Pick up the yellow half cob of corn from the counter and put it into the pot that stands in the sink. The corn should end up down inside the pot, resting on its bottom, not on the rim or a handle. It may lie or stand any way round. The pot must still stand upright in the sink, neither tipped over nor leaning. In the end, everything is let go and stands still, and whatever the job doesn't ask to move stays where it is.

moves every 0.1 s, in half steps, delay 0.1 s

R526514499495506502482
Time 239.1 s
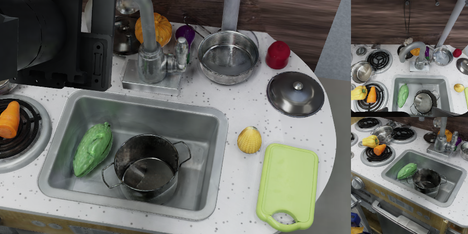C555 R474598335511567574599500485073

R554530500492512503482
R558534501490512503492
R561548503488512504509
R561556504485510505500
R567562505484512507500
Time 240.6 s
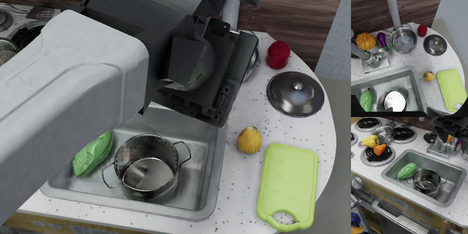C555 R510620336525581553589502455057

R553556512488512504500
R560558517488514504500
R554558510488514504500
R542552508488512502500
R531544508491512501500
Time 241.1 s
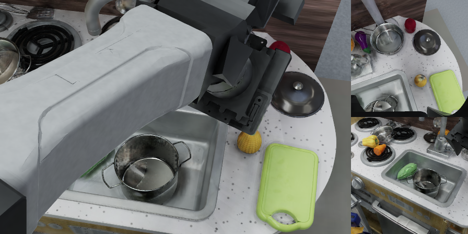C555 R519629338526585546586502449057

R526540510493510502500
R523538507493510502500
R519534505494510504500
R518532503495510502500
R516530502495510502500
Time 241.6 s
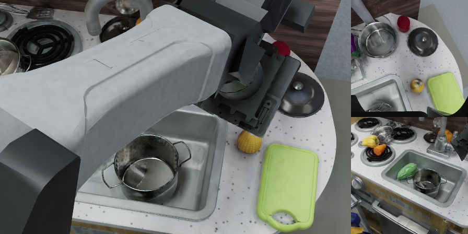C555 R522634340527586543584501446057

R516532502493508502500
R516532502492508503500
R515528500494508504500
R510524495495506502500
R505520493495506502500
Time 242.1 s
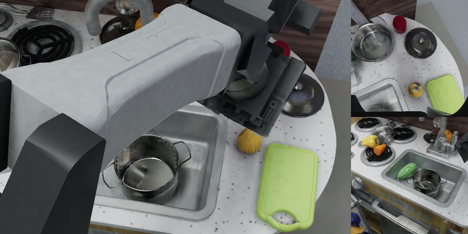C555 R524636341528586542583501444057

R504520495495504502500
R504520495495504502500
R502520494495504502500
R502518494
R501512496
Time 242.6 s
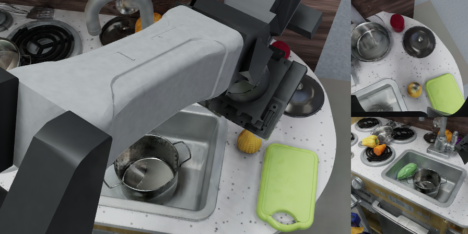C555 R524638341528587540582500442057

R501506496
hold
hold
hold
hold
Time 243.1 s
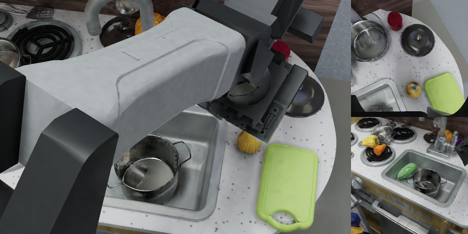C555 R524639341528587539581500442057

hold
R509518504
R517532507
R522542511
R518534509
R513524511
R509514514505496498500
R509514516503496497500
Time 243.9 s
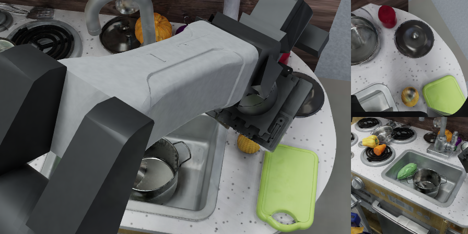C555 R528645342529588538580500440057

R508518512
R507520509
R505518510
R506514511
R506508511
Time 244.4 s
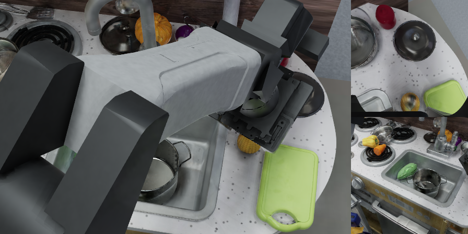C555 R529649343528588538580500440057

R505502509
R503498508
R504496506
R504496506
R502496505
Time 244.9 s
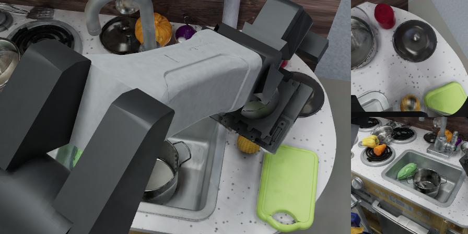C555 R529650344529588538580500440057

R502496505
R502496505
R501496503
hold
hold
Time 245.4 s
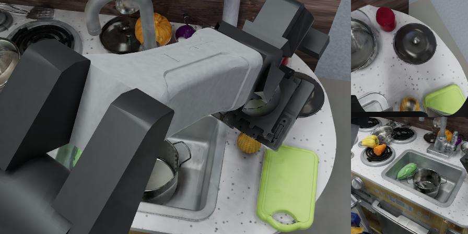C555 R530649344529587539581499441057

hold
R498502499499500502460
R498502499499500502460
R498502499499500502460
R498502499499500502475
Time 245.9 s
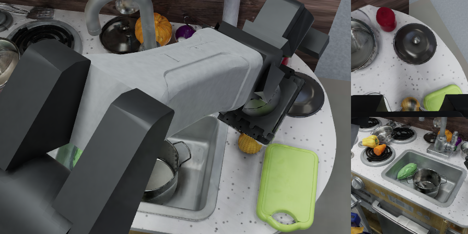C555 R530650344529587539581499441024

R498500499499500502477
R498500499499500502477
R499500497499500502477
R488482493
R477464487
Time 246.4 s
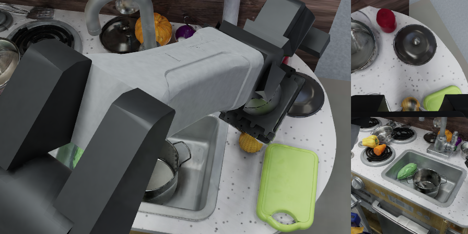C555 R530649344529587539581499441024

R453452484
R430438481
R420434484
R406450482
R406470478
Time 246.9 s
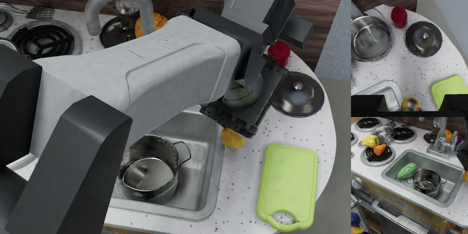C555 R520641344527587541583500444024

R410486471497506501490
R414492473498508499490
R423492478501508498490
R432492482501508496490
R443492486503508497490
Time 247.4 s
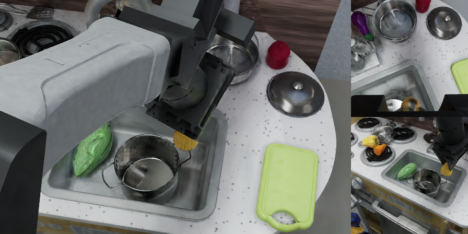C555 R502641340525589539584500445024

R458496488503510497490
R468498489504510495490
R475498492504508495490
R479496494506506496490
R482494497509506495490
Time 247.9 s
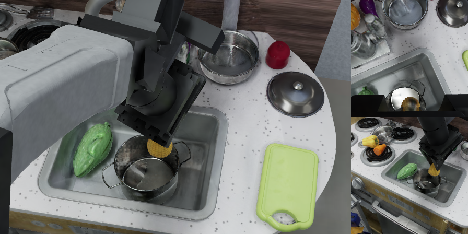C555 R495643339525590537583499444024

R482492497509506495490
R482492497509506495490
R483492500509506495490
R490492498507506494490
R494488500507504494490
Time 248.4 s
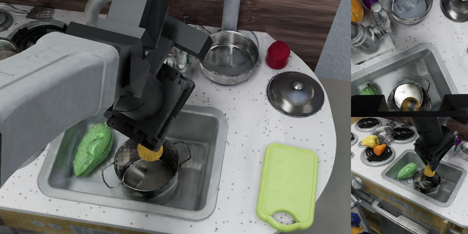C555 R492644338526589537582499443024

R498488499506504496490
R498488499508504497490
R498488499508504497490
R498488499508504497490
R498488499506504496490
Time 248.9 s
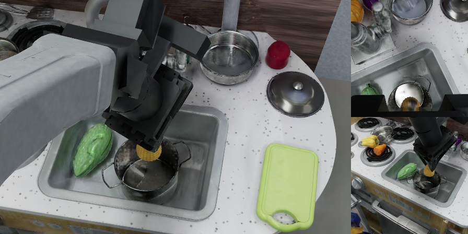C555 R492643338527588538582500442024

R499492502
hold
hold
R500502496
hold
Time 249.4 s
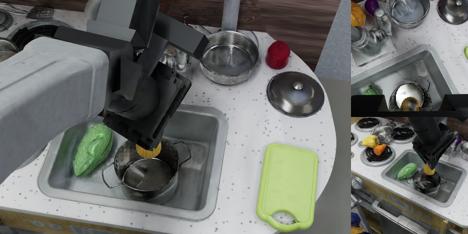C555 R492643338529587539581500441024

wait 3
R500530500
R501558503
R501556503
R503562508
R506562513
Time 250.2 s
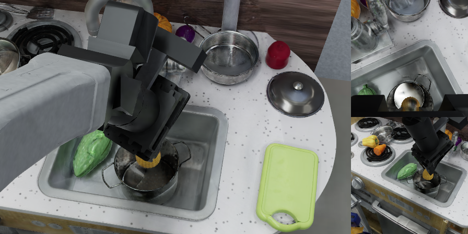C555 R492649337529587539581499441024

R506564513
R505562509
R505552509
R507544509
R505534509
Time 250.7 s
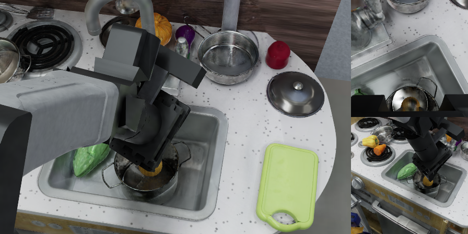C555 R492657339529587540581500441024

R504534506
R504534501
R503538499
R503542497495498502490
R503540497495498502490
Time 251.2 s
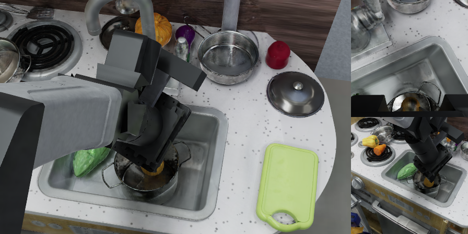C555 R493660340530586541581500441024

R501532496
R499526497
R499522497
R500522496495498502490
R500522494495498502490
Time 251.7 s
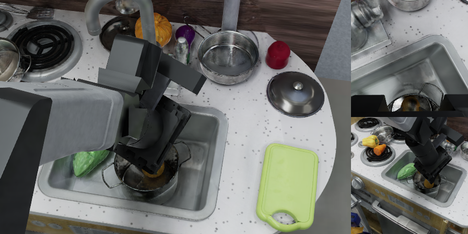C555 R493661340530586541581500441024

R500522494495498502490
R500520494495498502490
R500512496
R501504498
hold
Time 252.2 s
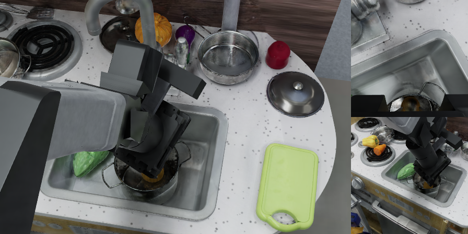C555 R493664340529587539581499442023

hold
hold
hold
hold
R499500502500500500514
R499500502500500500513
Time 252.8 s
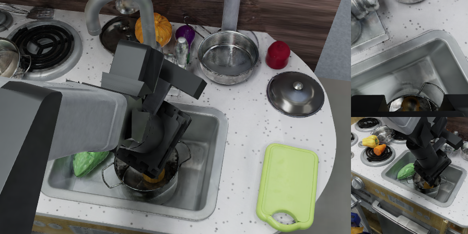C555 R493664339529587539581499442024

R500500500500500500513
hold
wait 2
R498482499
R498464499
R494432493
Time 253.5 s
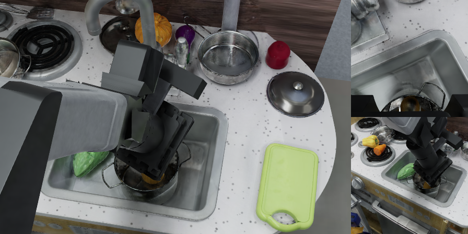C555 R493664339529588539581499442037

R492400493
R490374494
R487368490
R481388477500502500537
R476410469495502502537
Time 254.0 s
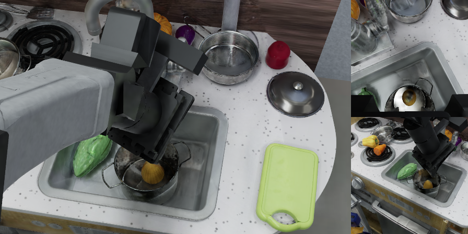C555 R492645338530586542582500442048

R476436469492500503525
R481452471495502502500
R487466480
R490472487
R493474497
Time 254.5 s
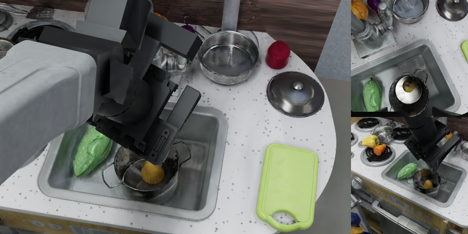C555 R490640334528588538582499443074

R494476500
R495474502
R495474502
R497474503
R500480504
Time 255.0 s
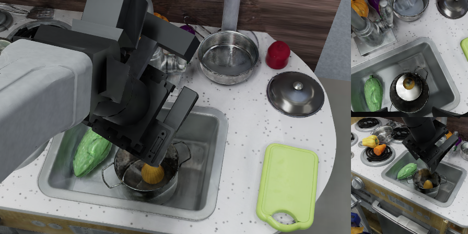C555 R489638334528588539582500443074

R501490503
hold
R501504496
R501504498
hold
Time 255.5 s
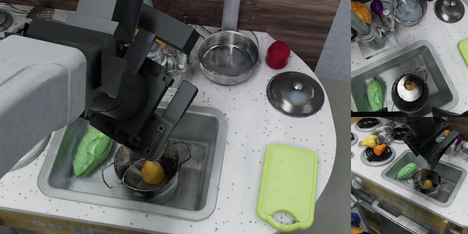C555 R489636334529587540581500442074

hold
hold
hold
hold
hold
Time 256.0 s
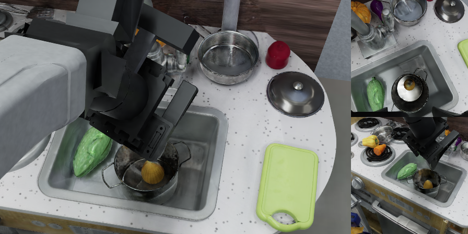C555 R489636334529587540581500442074

hold
hold
hold
hold
hold
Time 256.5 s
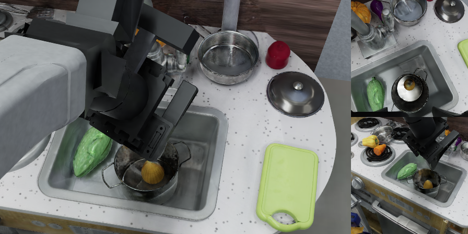C555 R489636334529587540581500442074

done
